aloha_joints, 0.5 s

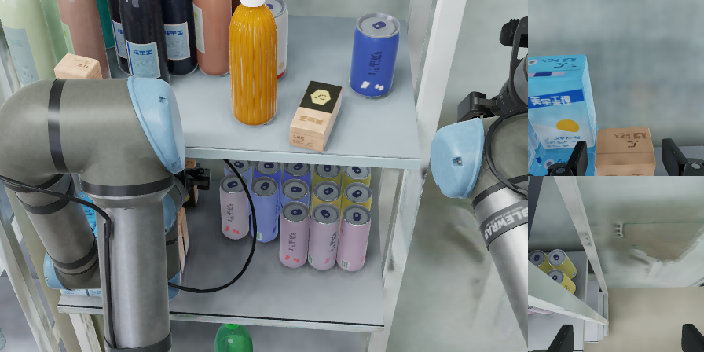R joints -73 -54 -111 -78 82 16, 375 -342 442, 50 -1 -87, -2 -100 0, 88. L joints -84 -121 -138 47 86 3, 586 185 110, 87 0 -50, 0 -100 0, 66. Camera -419 -55 1145, 69 5 -72, 7 -100 0
[-1.468, -2.108, -2.410, 0.827, 1.502, 0.052, 0.76, -1.275, -0.943, -1.932, -1.358, 1.439, 0.281, 1.00]

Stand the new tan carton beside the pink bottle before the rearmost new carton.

[-1.464, -2.015, -2.452, 0.775, 1.498, 0.054, 0.75, -1.275, -0.943, -1.932, -1.358, 1.439, 0.281, 1.00]
